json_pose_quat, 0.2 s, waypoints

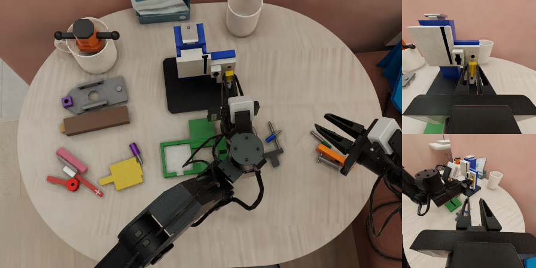R 361 -210 175, 66 73 -20, 74 -67 0, 18. L 487 -51 97, 100 8 -1, 8 -100 0, 15. Camera 159 26 910, 26 -1 -97, -6 -100 0
{"right": {"position": [0.361, -0.210, 0.175], "rotation": [0.257, -0.710, -0.315, -0.576], "gripper": 0.018}, "left": {"position": [0.487, -0.051, 0.097], "rotation": [0.029, -0.710, -0.027, -0.703], "gripper": 0.015}}

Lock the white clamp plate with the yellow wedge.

{"right": {"position": [0.361, -0.211, 0.175], "rotation": [0.257, -0.710, -0.314, -0.576]}, "left": {"position": [0.488, -0.051, 0.098], "rotation": [0.030, -0.710, -0.023, -0.703], "gripper": 0.000}}
